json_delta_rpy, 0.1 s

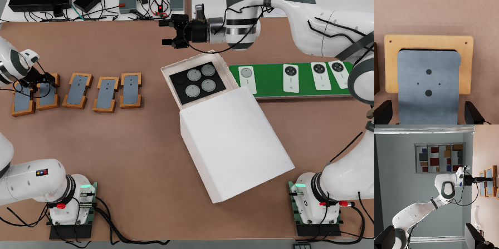R 524 111 399, -2 100 0, 0 0 -100, 89. L 515 754 33, -1 -1 -100, 20 -98 1, 89. Camera -76 3 1047, 35 2 -94, -1 -100 -2

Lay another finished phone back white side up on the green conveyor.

{"right": {"grip": 1.00}}
